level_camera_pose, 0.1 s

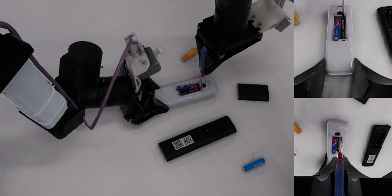R 117 604 456, 8 100 1, 41 -3 -91, 13. L 24 678 430, 91 29 29, 30 -1 -95, 46. Camera 696, 0 85 53, 100 0 0
R529651364508600501541497409013 L506670358591529529530499405046

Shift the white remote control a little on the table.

R530652364500600498543498410000 L505670358591529530532499405041
